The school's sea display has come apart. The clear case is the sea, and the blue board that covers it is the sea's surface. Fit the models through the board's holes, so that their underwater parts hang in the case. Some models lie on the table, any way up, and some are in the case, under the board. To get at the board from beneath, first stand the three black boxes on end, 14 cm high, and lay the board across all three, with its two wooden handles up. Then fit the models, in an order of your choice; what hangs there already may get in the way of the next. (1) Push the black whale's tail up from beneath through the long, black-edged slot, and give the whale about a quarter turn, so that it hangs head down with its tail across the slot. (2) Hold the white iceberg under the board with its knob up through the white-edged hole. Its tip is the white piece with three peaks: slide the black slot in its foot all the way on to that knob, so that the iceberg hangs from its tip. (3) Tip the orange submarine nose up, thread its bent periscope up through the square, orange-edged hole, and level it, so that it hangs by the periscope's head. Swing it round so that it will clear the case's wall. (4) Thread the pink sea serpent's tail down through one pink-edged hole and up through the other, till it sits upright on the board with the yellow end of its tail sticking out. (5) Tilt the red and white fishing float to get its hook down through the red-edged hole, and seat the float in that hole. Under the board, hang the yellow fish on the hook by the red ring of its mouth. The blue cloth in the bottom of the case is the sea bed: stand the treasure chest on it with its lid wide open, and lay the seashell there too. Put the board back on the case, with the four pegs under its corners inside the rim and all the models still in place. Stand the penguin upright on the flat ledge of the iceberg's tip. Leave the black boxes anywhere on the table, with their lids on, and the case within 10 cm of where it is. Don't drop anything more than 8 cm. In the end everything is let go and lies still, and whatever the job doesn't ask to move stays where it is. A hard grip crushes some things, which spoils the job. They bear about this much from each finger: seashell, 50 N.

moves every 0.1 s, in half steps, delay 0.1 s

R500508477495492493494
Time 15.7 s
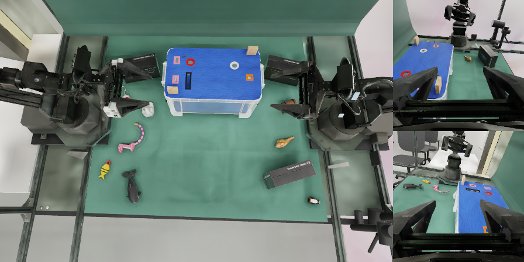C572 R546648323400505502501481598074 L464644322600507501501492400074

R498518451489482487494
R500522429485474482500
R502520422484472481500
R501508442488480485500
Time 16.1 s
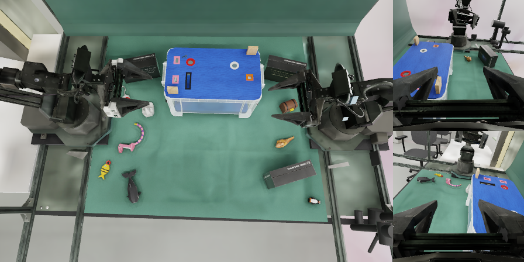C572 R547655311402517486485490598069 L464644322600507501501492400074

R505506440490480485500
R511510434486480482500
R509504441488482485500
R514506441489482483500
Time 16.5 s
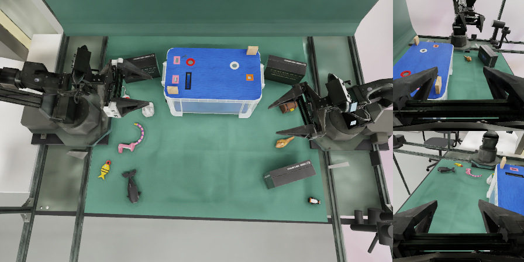C572 R549658302407527475473497596069 L464644322600507501501492400074

R520510436489482478500
R519506443490484480500
R524508441492486479500
R530512439493486477500
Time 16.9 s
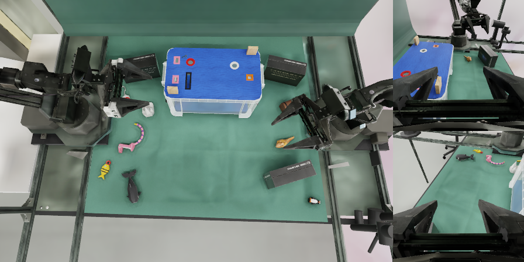C572 R553663293415538465465508593069 L464644322600507501501492400074

R528510444497488482500
R534512448502488484500
R539518451505488481500
R538516455505488481500
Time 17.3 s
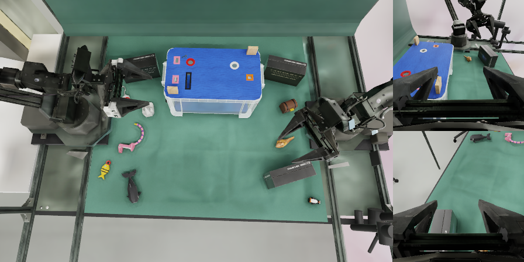C572 R560669283424551459461516591069 L464644322600507501501492400074

R541520461505490479500
R548526464504494477500
R551530465506494476500
R554534473509496479500
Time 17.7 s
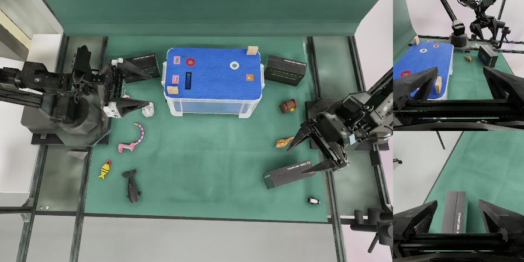C572 R570676277436564458460519590069 L464644322600507501501492400074

R553536482512500480500
R558540484516500481500
R538526492513500489500
R534526500513502495500
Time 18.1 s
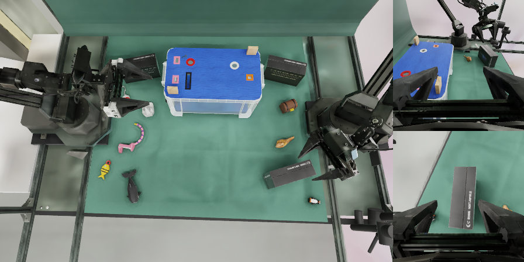C572 R580683275444575463462516591069 L464644322600507501501492400074

R533528509514506497500
R538532509516502498500
R531528509515502499500
R521520509511502500500
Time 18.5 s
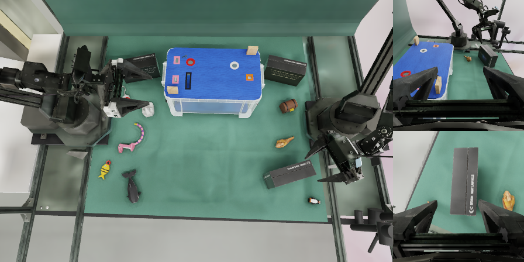C572 R586688276445579471466510593069 L464644322600507501501492400074

R515514511510502505500
R513510512509504507500
R511506511508502510500
R511506511508502510500
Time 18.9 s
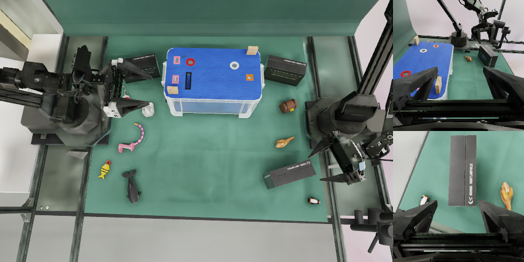C572 R589691278443579476467505594069 L464644322600507501501492400074

R509506512507502508500
R508506510507502508500
R506504510505502509500
R503502507503502507500
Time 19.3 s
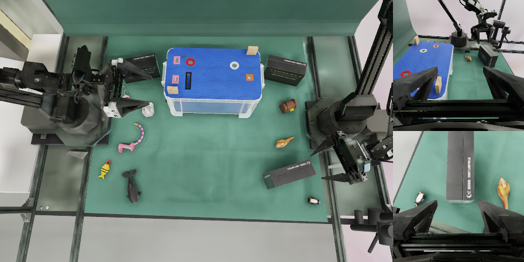C572 R591692279440578480469501595069 L464644322600507501501492400074

R498500505
R494498502
R494496502
R494496502
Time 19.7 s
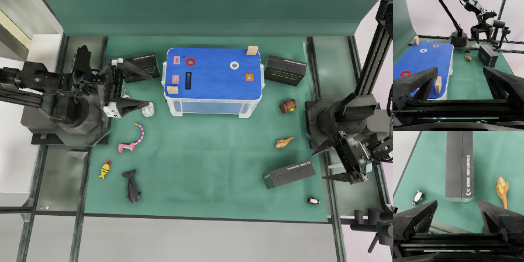C572 R591692279439577480469500595069 L464644322600507501501492400074

R494496502
R496498501
hold
hold
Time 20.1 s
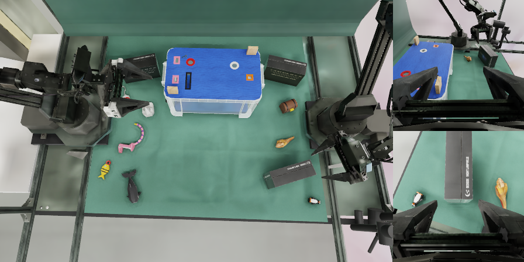C572 R591692279438576480469500595069 L464644322600507501501492400074

hold
hold
R486516497
R472530494
R474524495
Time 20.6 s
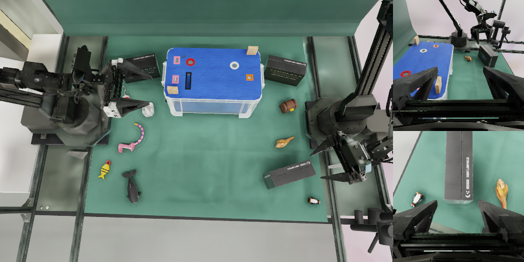C572 R589694279438576480469499595069 L464644322600507501501492400074

R474524495
R478524493500502500500
R477526496
R484518498
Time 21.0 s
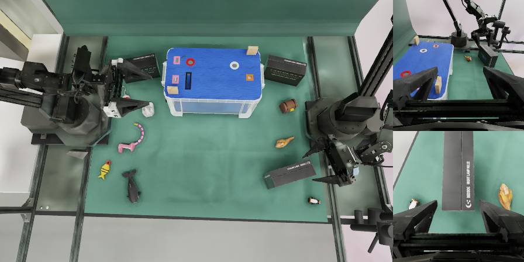C572 R585699278438576481470499595069 L464644322600507501501492400074

R486514497
R489512498
R487512499
R489512498
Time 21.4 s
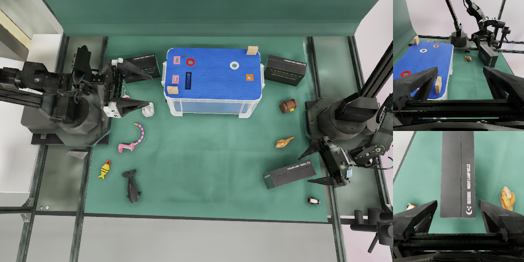C572 R583701277438576481470499595069 L464644322600507501501492400074

R487514499
R489514498
R491508499
R494504502
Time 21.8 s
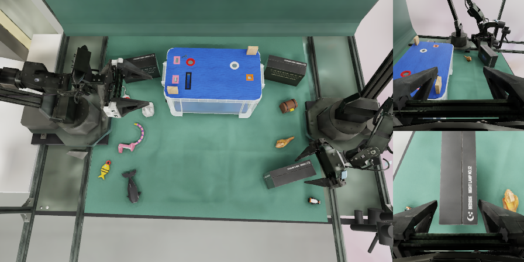C572 R581703276438576481469499595069 L464644322600507501501492400074

hold
hold
hold
hold
hold
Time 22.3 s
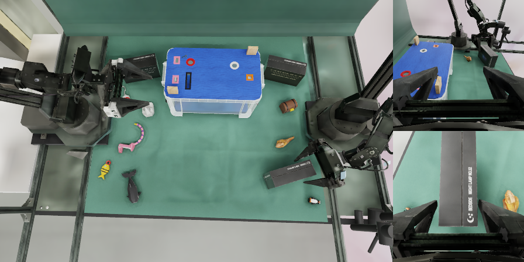C572 R581703277438576481469499595069 L464644322600507501501492400074

R501500502500502500460
R501500502500500500460
R500498500500500500460
R500498500500500500460
